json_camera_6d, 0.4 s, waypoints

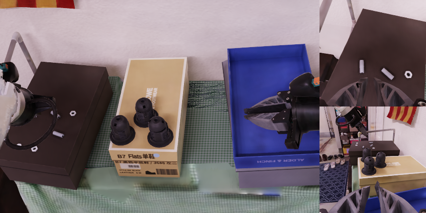R 169 20 912, -85 8 53, 28 -77 57, 15. L -270 9 1064, 9 6 99, 99 -12 -8, 16. Camera 957, -14 -61 -78
{"right": {"position": [0.169, 0.020, 0.912], "rotation": [-0.449, -0.631, -0.632, 0.285, -0.772, 0.568], "gripper": 0.015}, "left": {"position": [-0.270, 0.009, 1.064], "rotation": [-0.117, -0.990, 0.072, 0.989, -0.123, -0.080], "gripper": 0.016}}

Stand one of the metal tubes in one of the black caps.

{"right": {"position": [0.170, 0.020, 0.912], "rotation": [-0.448, -0.631, -0.633, 0.285, -0.772, 0.568], "gripper": 0.015}, "left": {"position": [-0.290, 0.012, 1.081], "rotation": [-0.169, -0.983, 0.066, 0.984, -0.172, -0.039], "gripper": 0.015}}
